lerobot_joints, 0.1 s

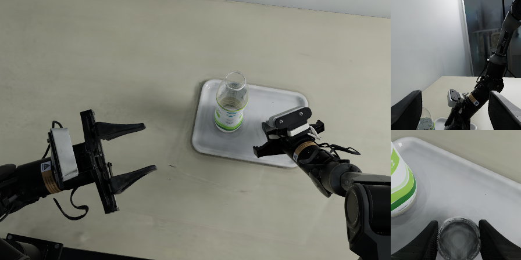R joints 8 114 -36 -37 -35 16, 389 -179 44, 65 43 -62, 53 -85 -2, 38. L joints -22 61 -22 56 -54 -35, 197 60 325, 42 -91 7, -89 -43 -18, 64. Camera 5 -55 953, 35 6 -93, 16 -99 0
{"right_j1.pos": 7.6, "right_j2.pos": 113.5, "right_j3.pos": -36.0, "right_j4.pos": -37.3, "right_j5.pos": -35.2, "right_j6.pos": 16.4, "right_grip.pos": 38, "left_j1.pos": -21.8, "left_j2.pos": 60.5, "left_j3.pos": -22.0, "left_j4.pos": 55.9, "left_j5.pos": -54.2, "left_j6.pos": -34.9, "left_grip.pos": 64}

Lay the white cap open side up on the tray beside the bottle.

{"right_j1.pos": 7.4, "right_j2.pos": 115.5, "right_j3.pos": -36.3, "right_j4.pos": -35.5, "right_j5.pos": -35.9, "right_j6.pos": 13.8, "right_grip.pos": 0, "left_j1.pos": -21.8, "left_j2.pos": 60.5, "left_j3.pos": -22.0, "left_j4.pos": 55.9, "left_j5.pos": -54.2, "left_j6.pos": -34.9, "left_grip.pos": 65}
